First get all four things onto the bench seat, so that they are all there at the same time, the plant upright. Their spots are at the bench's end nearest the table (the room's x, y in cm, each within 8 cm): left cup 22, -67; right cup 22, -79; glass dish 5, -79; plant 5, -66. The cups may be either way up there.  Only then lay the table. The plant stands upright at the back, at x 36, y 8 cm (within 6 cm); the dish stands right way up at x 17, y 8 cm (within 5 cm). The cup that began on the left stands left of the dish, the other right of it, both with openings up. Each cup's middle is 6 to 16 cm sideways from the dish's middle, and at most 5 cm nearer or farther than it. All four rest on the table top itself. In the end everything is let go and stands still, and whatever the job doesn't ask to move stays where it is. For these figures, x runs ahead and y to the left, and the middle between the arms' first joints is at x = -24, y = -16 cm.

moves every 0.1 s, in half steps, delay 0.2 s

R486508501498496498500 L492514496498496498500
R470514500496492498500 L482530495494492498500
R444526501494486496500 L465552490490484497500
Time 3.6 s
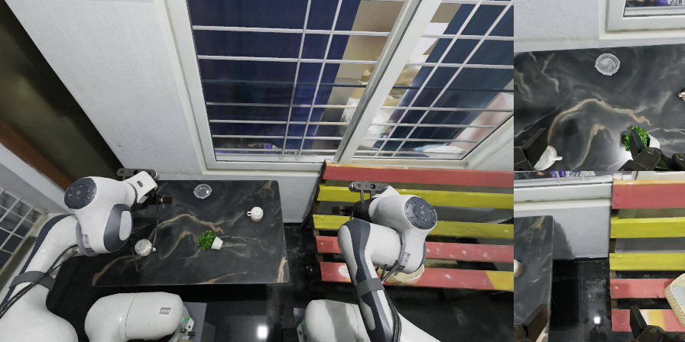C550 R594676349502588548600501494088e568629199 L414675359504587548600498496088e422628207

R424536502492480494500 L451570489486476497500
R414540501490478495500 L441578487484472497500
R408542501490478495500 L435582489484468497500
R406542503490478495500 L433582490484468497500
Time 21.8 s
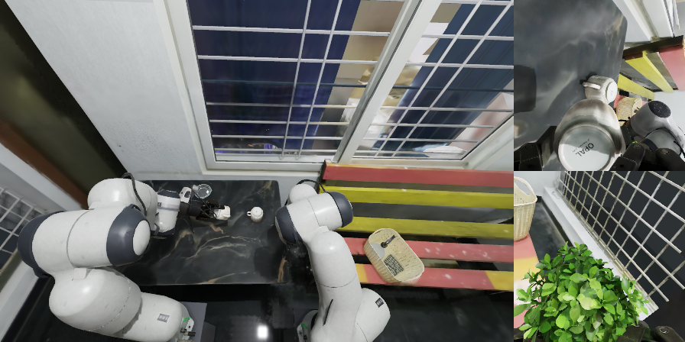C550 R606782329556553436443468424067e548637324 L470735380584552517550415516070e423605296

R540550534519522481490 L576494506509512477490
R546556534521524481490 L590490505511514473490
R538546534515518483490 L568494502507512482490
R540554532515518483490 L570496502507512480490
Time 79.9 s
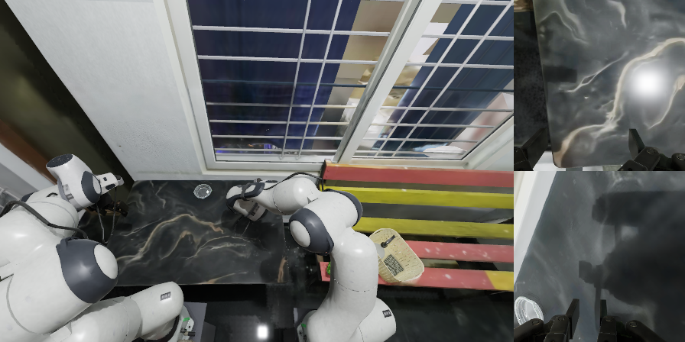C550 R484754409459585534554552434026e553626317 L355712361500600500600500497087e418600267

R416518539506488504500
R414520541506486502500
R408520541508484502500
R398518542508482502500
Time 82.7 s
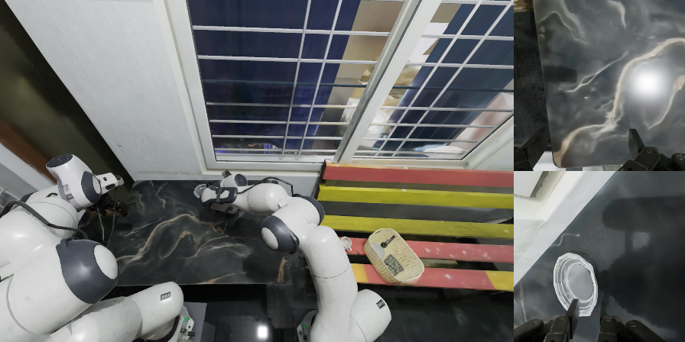C550 R443756421448579532567561458026e535646323 L356712361500600500600500497087e418600267

R506496496
R506496496
R504496496
R504496496
R504496496
R506498496
R506498496
R506500496
R506502494
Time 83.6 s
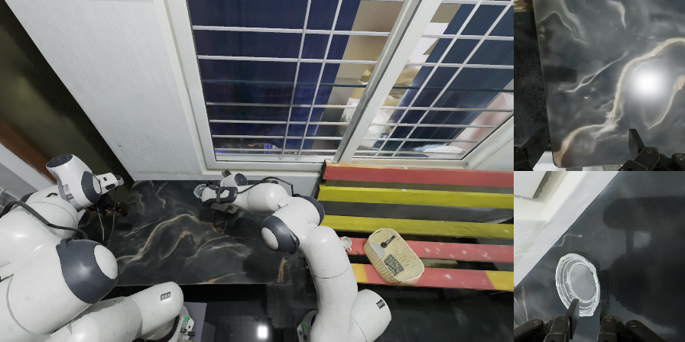C550 R443755421448579532567561458026e535645323 L356712361500600500600500497087e418600267

R506502494
R504502496
hold
hold
hold
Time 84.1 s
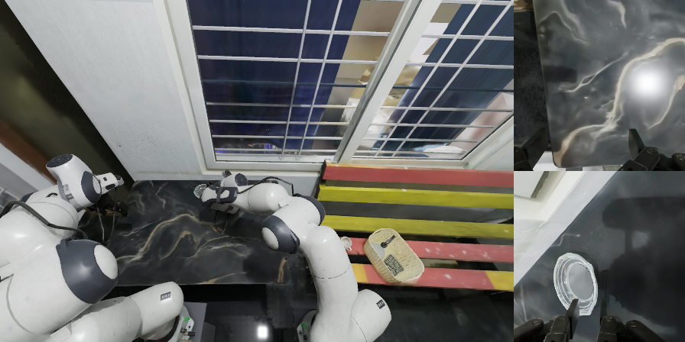C550 R443755421448579532567561458026e536645323 L356712361500600500600500497087e418600267

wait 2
R496504504
R494510506
R489520513
R483530519
R475540523
R470544530
R470538532
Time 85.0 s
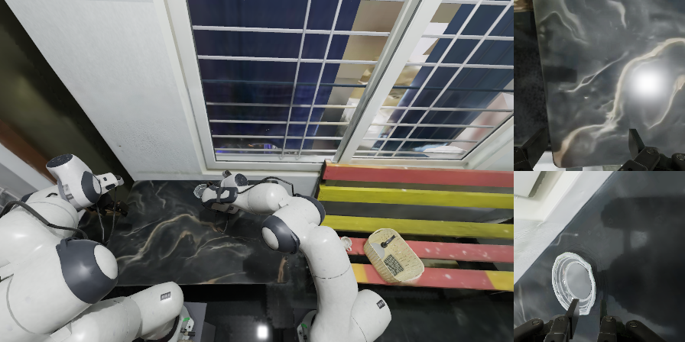C550 R444756420448580531567560457026e536646323 L356712361500600500600500497087e418600267

R468534532
R468530530
R467528528
R467526526
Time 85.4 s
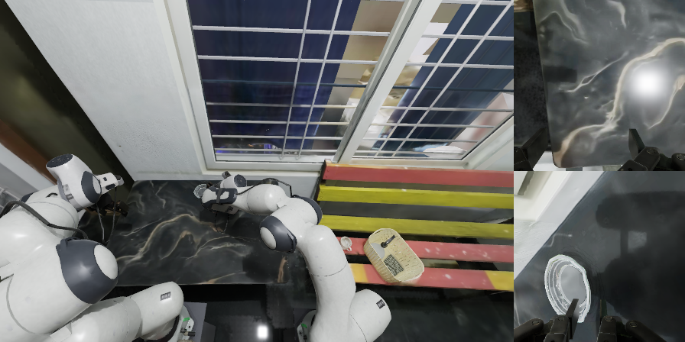C550 R442760422448580530567560457026e534649325 L356712361500600500600500497087e418600267

R471522524
R471522524
R473524523
R475522523
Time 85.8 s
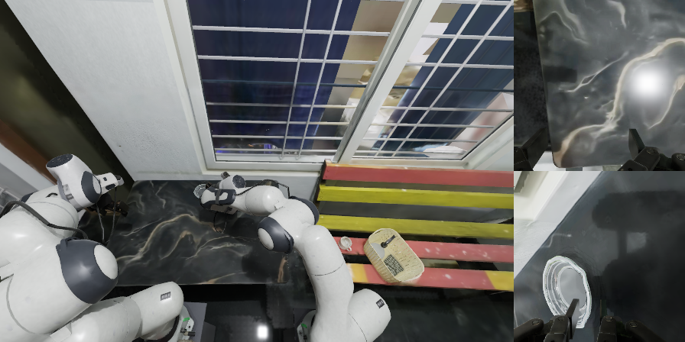C550 R441762423448580531567560457026e533652325 L356712361500600500600500497087e418600267

R477520521
R479516519
R479512519
R481512517
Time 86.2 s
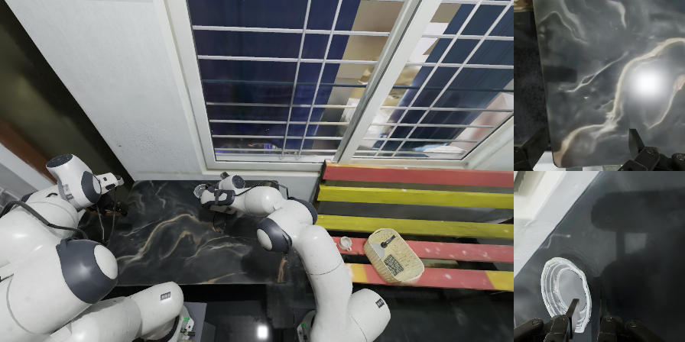C550 R440764423448580531567560457026e532654326 L356712361500600500600500497087e418600267

R481508517
R485502515
R491496513504500502474
R498496508502500502474
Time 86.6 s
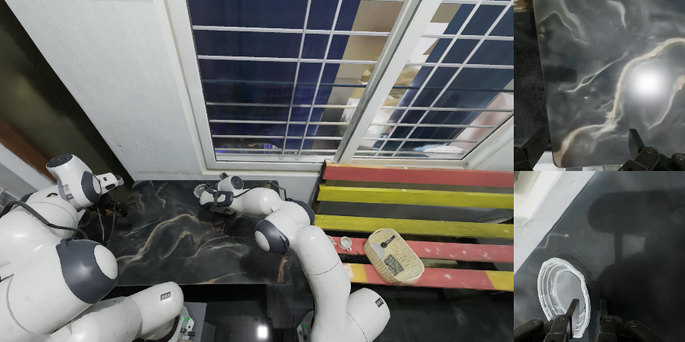C550 R437766424448580531567560457026e531657326 L356712361500600500600500497087e418600267

R502496506502500502476
R504494504502500502490
R504494504502500502490
R504494504502500500490
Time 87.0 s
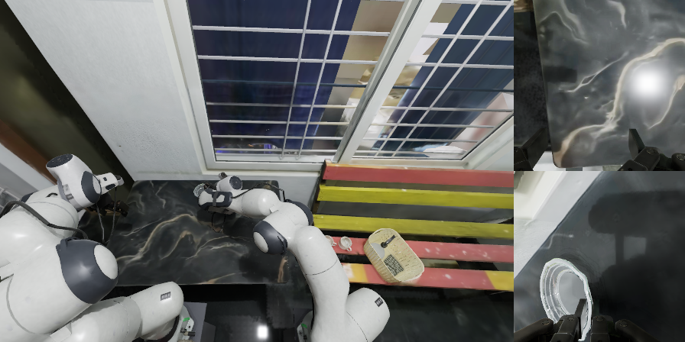C550 R437766425448579532567561458011e530658326 L356712361500600500600500497087e418600267

R504496502
R502496500
hold
hold
R500498496
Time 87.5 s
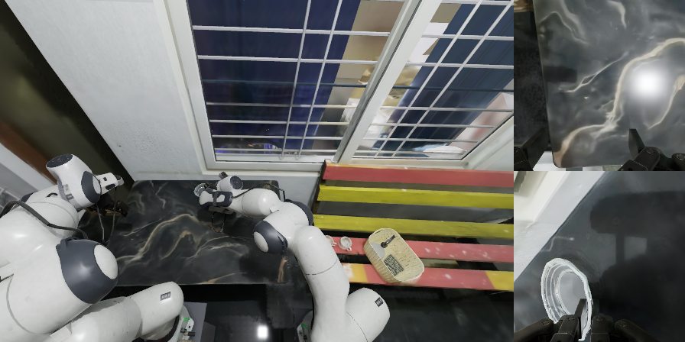C550 R437766426448579532567561458010e530658326 L356712361500600500600500497087e418600267

R500498496
R500498496
R500498496
R500498496
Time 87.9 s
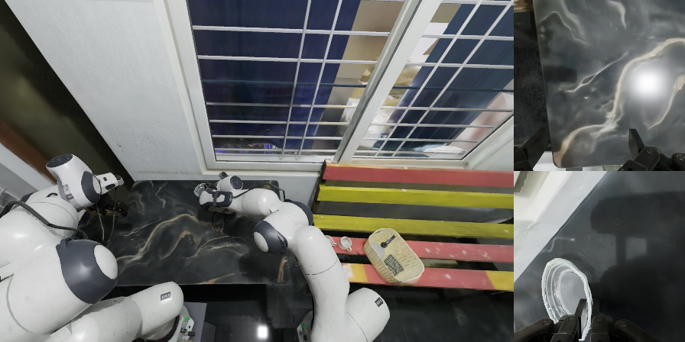C550 R437765426448579533567562458010e530658326 L356712361500600500600500497087e418600267

R502500496
R502500496
R502500498
R504500498
R504500498
R504500498
R504500498
R502500496
R502500496
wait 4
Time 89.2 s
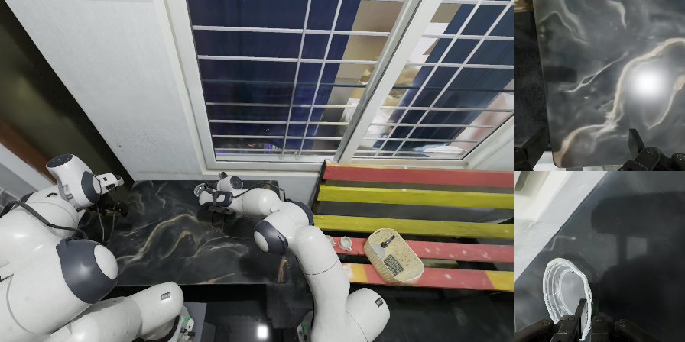C550 R437765426448579532567561458010e530658326 L356712361500600500600500497087e418600267

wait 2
R502488500
R506474498500498500490
R529456488500488502490
R553442479500480502490
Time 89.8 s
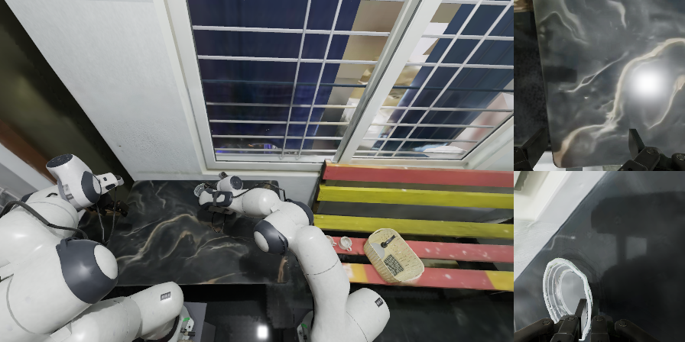C550 R437765425448579532567561458010e531657326 L356712361500600500600500497087e418600267

R576446470498472502490
R594458463496468502490
R600472455494464500490
R574484462496474500490
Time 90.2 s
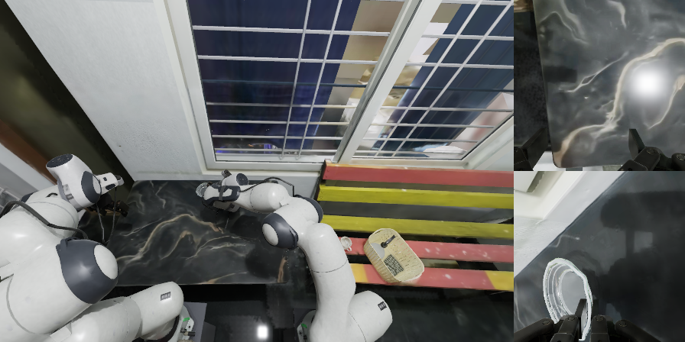C550 R444760424445578528571562466010e538651327 L356712361500600500600500497087e418600267

R570490462496474502490
R566492460498472502490
R574494458496468502490
R561492471496476502490
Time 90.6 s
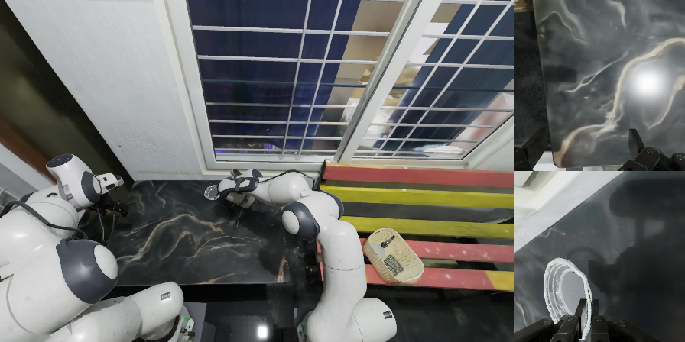C550 R457758419442579519575561477010e552643330 L356712361500600500600500497087e418600267

R569488472496476502490
R571488470498474502490
R578488466498470502490
R563488475498476502490
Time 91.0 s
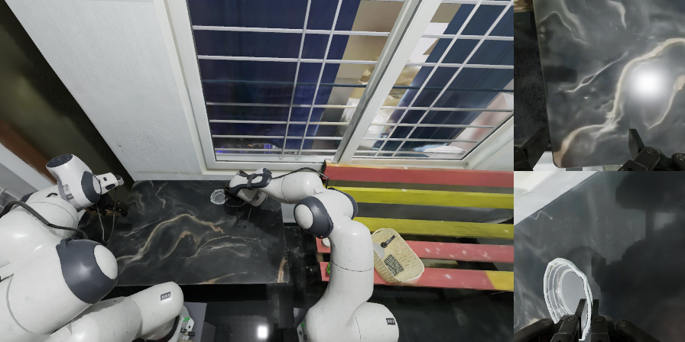C550 R468758413440579509578561487010e561639330 L356712361500600500600500497087e418600267

R569486476498476504490
R571486474498474504490
R578488470498470504490
R563486479498476502490
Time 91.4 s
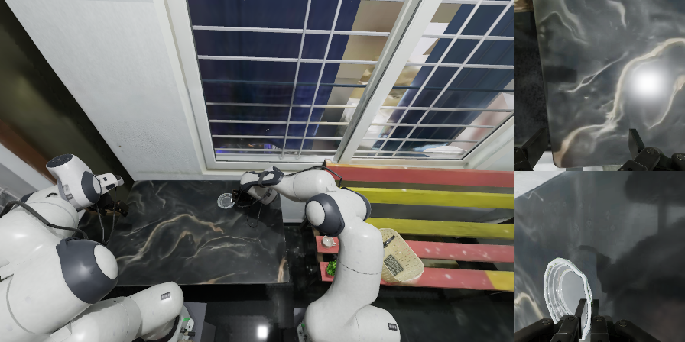C550 R479758408439579500579561498010e569636329 L356712361500600500600500497087e418600267

R567486478498476502490
R569484476498474504490
R577486472498470504490
R563486483498478504490
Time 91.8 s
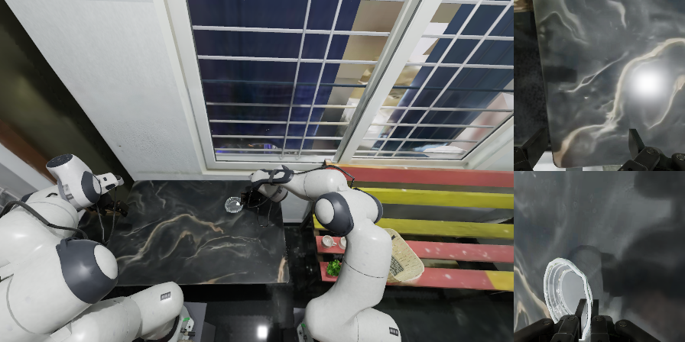C550 R490759403439579491578561510010e576634328 L356712361500600500600500497087e418600267

R567486484498478502490
R571486482498474502490
R581486476498470502490
R567488486500478502490
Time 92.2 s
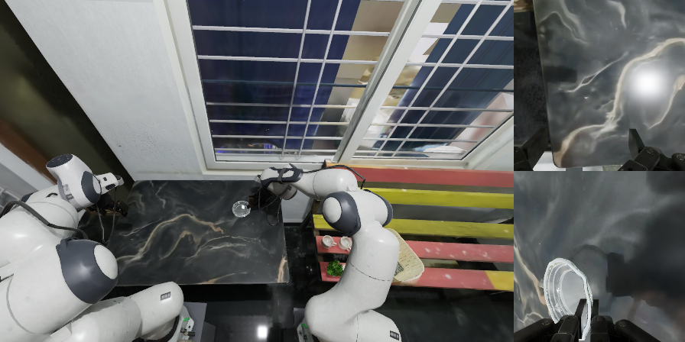C550 R500758398441578482576562520010e581633326 L356712361500600500600500497087e418600267

R571488488500478502490
R577490484500476502490
R585490477500470502490
R569488488500478502490
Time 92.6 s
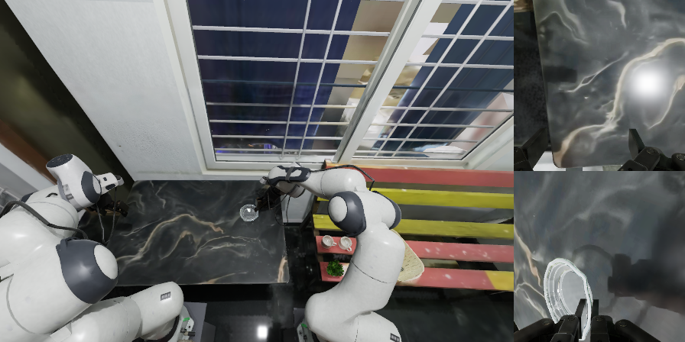C550 R512758393444578472571563532010e585632325 L356712361500600500600500497087e418600267

R572488490500478502490
R575488488500474502490
R585488483498470502490
R568488494498478502490
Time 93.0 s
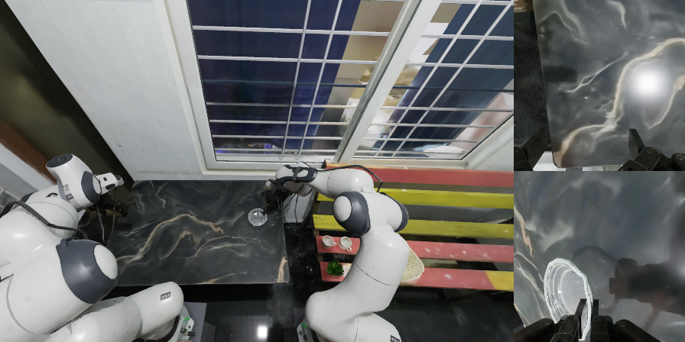C550 R522758389448578465567563540010e588631324 L356712361500600500600500497087e418600267

R570486498500478502490
R574488496500474504490
R584488492500470504490
R566486500500478504490
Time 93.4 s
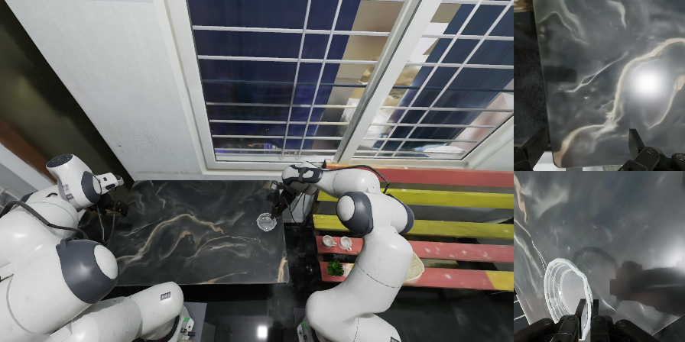C550 R533759383454578457560563549010e591630323 L356712361500600500600500497087e418600267

R570488500500478504490
R576488498500474502490
R586488491500470502490
R568488500500478502490
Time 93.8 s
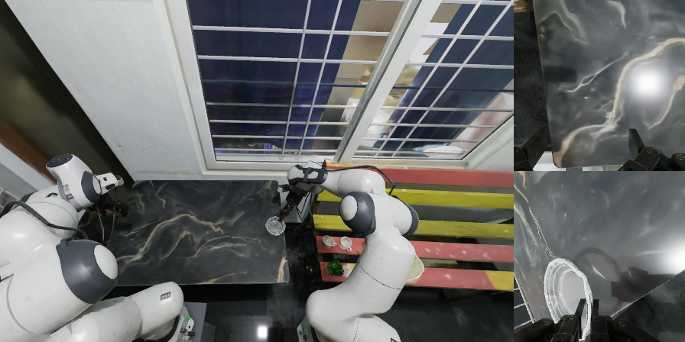C550 R544759379460577451552564557010e593630322 L356712361500600500600500497087e418600267

R570490500500478502490
R576492498500476502490
R588496491500470502490
R568494498500478504490
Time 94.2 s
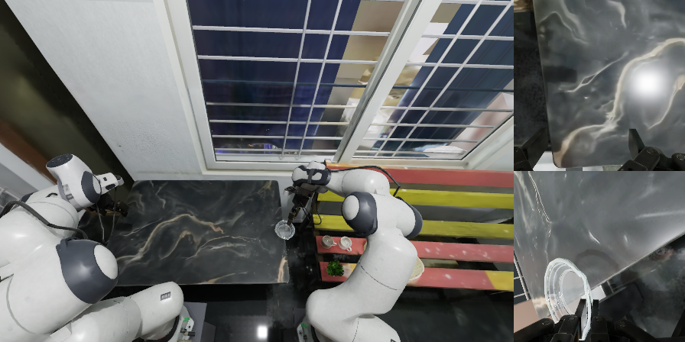C550 R557759374468577445542564564010e595630321 L356712361500600500600500497087e418600267

R570502498500478504490
R574508496500476502490
R584516492498472502490
R564514497498480502490
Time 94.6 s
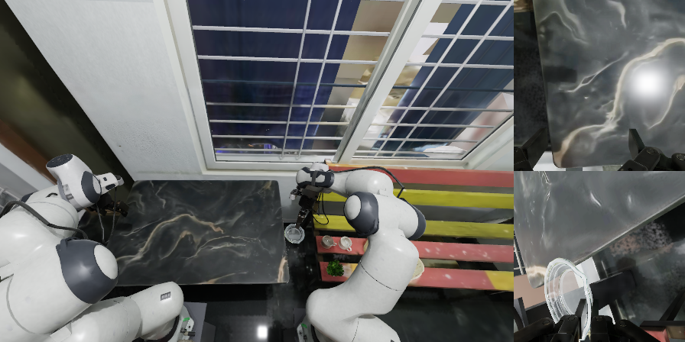C550 R568760370476577441533564570010e596630321 L356712361500600500600500497087e418600267

R564522495498480504490
R568530490498478504490
R577538486498474504490
R561532489498480502490
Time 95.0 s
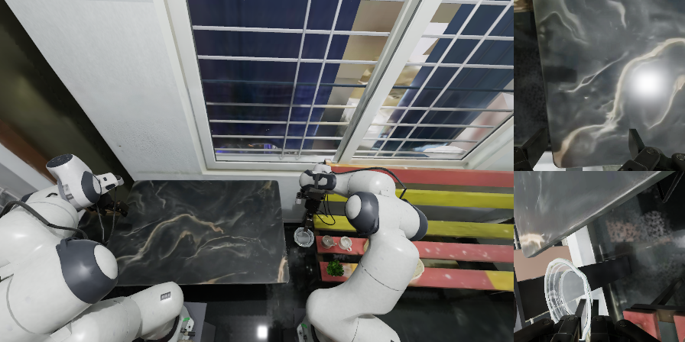C550 R577762367483577438524564573010e597631321 L356712361500600500600500497087e418600267

R563534489498480502490
R568538490500478502490
R577544488500474504490
R562538493500480504490
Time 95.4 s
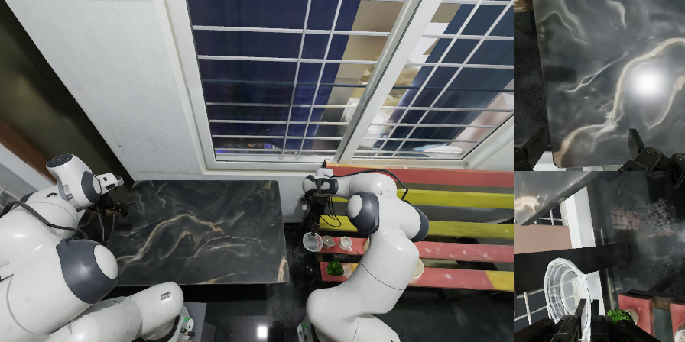C550 R587767363491576436514565575010e599632321 L356712361500600500600500497087e418600267

R564542493500480504491e505518514
R570546492502478502490
R580550490502474502490
R562542495502480500491
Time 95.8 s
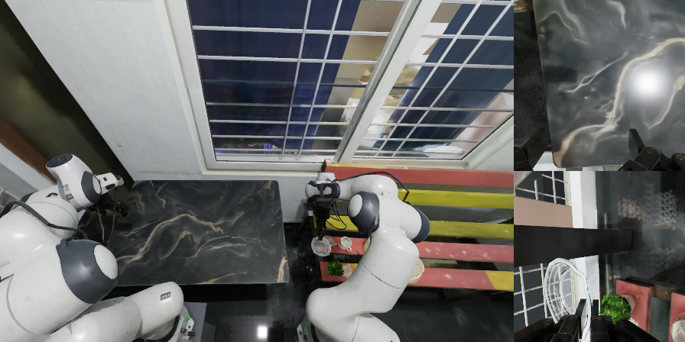C550 R599772359499575434502566575010e601634322 L356712361500600500600500497087e418600267

R562544493502478500491
R568546492502476500490
R578550490502472500491
R564544493502480500491
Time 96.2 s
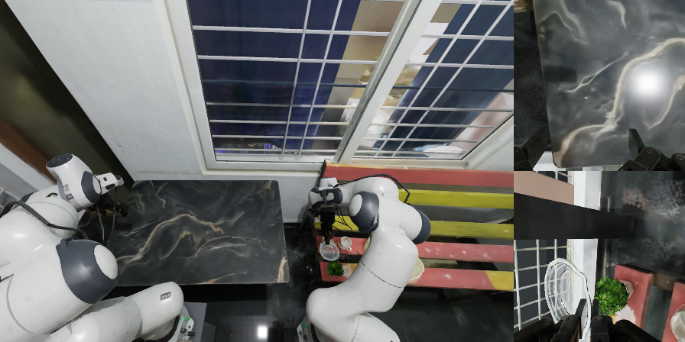C550 R607777355507575434494566575010e602635323 L356712361500600500600500497087e418600267

R564548493502480502491
R570550490502478502491
R579556488502476502491
R566548492502482500491
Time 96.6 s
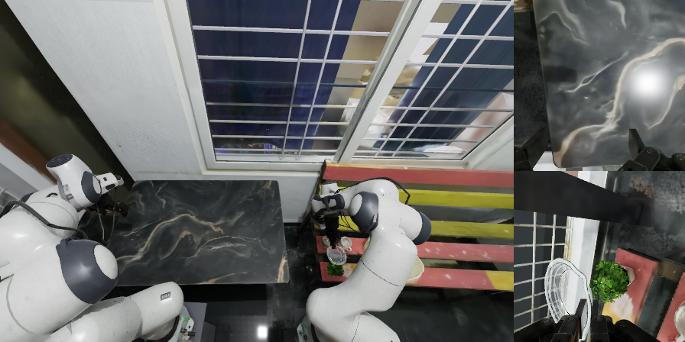C550 R617782352515575436484566573010e603637323 L356712361500600500600500497087e418600267

R566552490502482500491
R568558492502480500491
R576564490502476500491
R562554493500482500491
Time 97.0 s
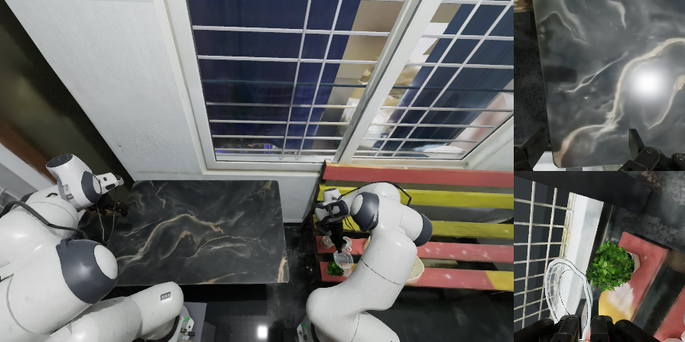C550 R626789348522575438475566571010e606639324 L356712361500600500600500497087e418600267

R562560491500484500491
R562566493502484500491
R570576494502480500491
R558564497502486500491
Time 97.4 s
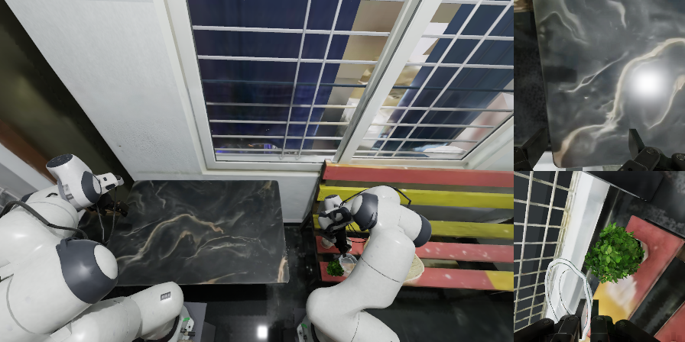C550 R634796345529575440467566567010e608643325 L356712361500600500600500497087e418600267

R554572499500488500491
R552580505502490498491
R557592511502488498491
R549578513502492498491
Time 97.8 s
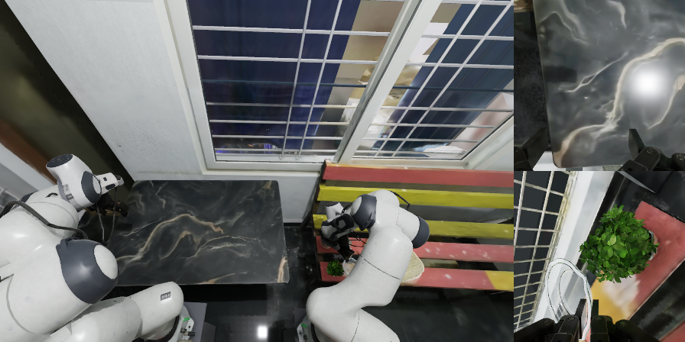C550 R640805341533576443460565564010e611648327 L356712361500600500600500497087e418600267

R543580516502494496491
R537576520
R535572522502498494491
R533566522502498494491
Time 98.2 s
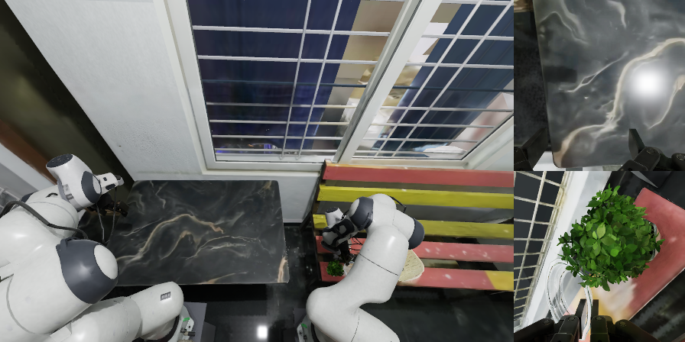C550 R643815340534576445457565563010e613656329 L356712361500600500600500497087e418600267

R533560522502498494491
R533548522502498492491
R531540522502500492491
R531534522502500492491
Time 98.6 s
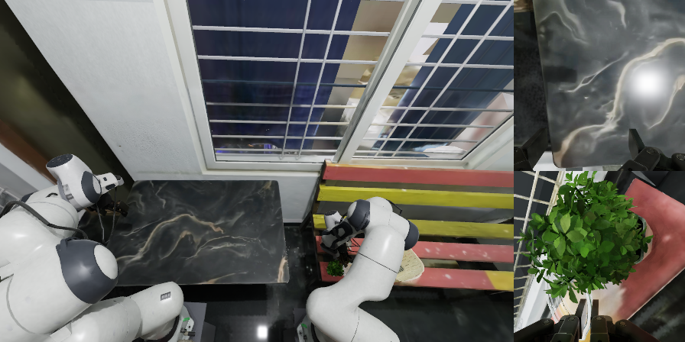C550 R644823340534576445455564562010e614663331 L356712361500600500600500497087e418600267

R531532520502500492491
R529532518502500492491
R529534518502500492491
R529532518502498492491
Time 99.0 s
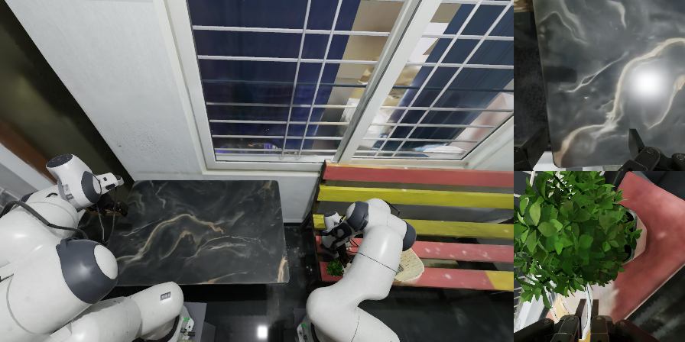C550 R644827340534576445455564562010e614667331 L356712361500600500600500497087e418600267

R529526518502498492491
R529520518502498492491
R529514518502498492491
R529512518502498492491
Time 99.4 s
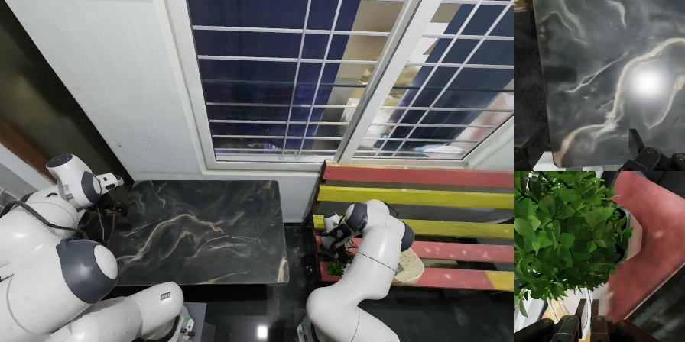C550 R644829340533576445455564562010e614669332 L356712361500600500600500497087e418600267

R525510517502500492491
R515510511502500494491
R506508506
hold
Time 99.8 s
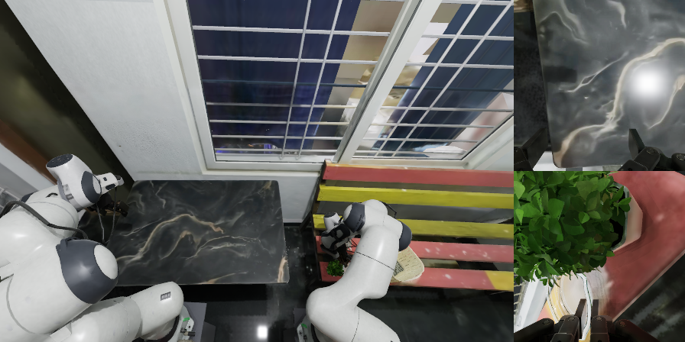C550 R648830342536576446456565562010e613671333 L356712361500600500600500497087e418600267

R496502498
R494502496
R494502496
R494502496500504500517
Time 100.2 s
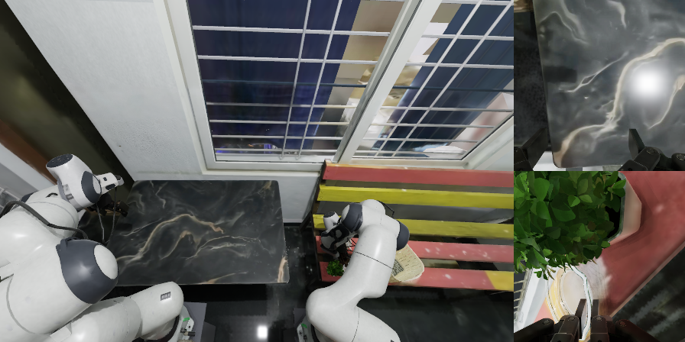C550 R648830343538575446457566562010e613672333 L356712361500600500600500497087e418600267

R494502496500502502517
R494502496500502502517
R496500498500502502505
R494502500
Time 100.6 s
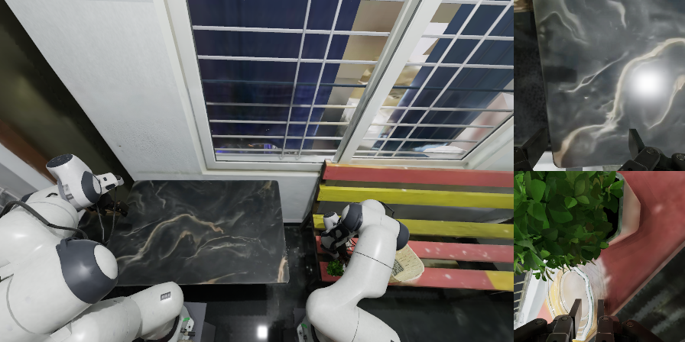C550 R648830342538575445458566562026e613672333 L356712361500600500600500497087e418600267

R494502500
R494502500
R494502500
R494502500
R494502500
R494502500
R488490509
R483478515
R477444525
R474410533
R476384535506502504500
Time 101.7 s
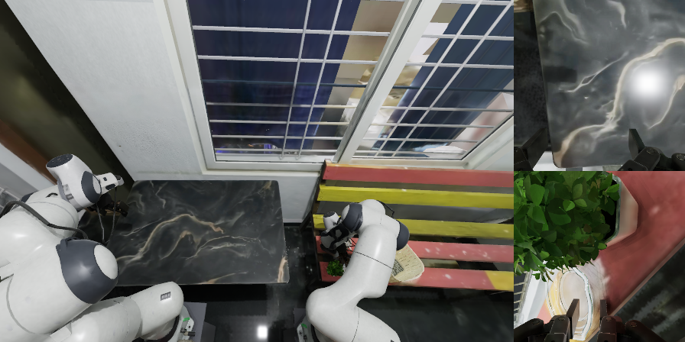C550 R646830344536576446458565563026e612670333 L356712361500600500600500497087e418600267

R477368527510504505500
R471382526519508513540
R463404526527512519540
R457434528533514522540
